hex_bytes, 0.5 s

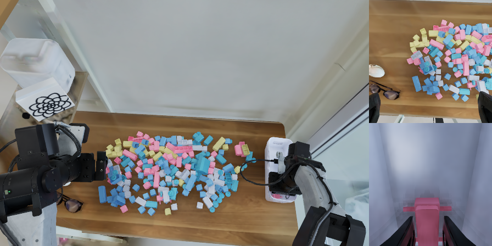R 322 885 203, 0 100 1, 99 0 -14, 29. L -267 593 211, 0 87 50, 100 1 -2, 98. Camera 924, -1 88 47, 100 2 0

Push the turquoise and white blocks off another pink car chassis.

8498084D97FE80E7FEB25800800800800800800000
